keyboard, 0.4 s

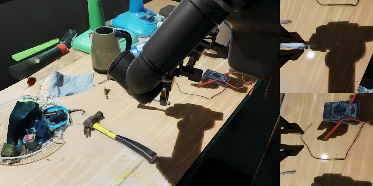R 223 681 1076, -20 97 12, -46 2 -89, 31. L 100 705 877, -2 100 1, -28 0 -96, 17. Camera 766, 0 61 80, 100 -1 0

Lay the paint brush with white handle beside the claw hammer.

R> a44 r1 s19 q4 x1 L> d8 r1 s37 e5 x17
